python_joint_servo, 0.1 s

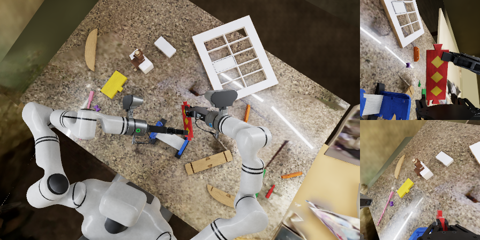R joints 83 69 -116 -46 -64 -87 178, 437 -15 257, 6 63 -78, 60 -65 -47, 8. L joints -43 -76 97 122 100 60 90, 347 -31 242, 36 -78 -51, 13 -49 86, 59. Camera 292 -54 1163, 10 5 -99, 48 -88 1
right.servo_j([1.450, 1.200, -2.029, -0.800, -1.118, -1.512, 3.109])
right.gripper.move(0.008)
left.servo_j([-0.757, -1.322, 1.701, 2.135, 1.747, 1.040, 1.565])
left.gripper.move(0.059)

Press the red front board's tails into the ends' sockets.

right.servo_j([1.436, 1.197, -2.028, -0.800, -1.118, -1.514, 3.081])
right.gripper.move(0.000)
left.servo_j([-0.740, -1.299, 1.677, 2.143, 1.715, 1.045, 1.580])
left.gripper.move(0.060)
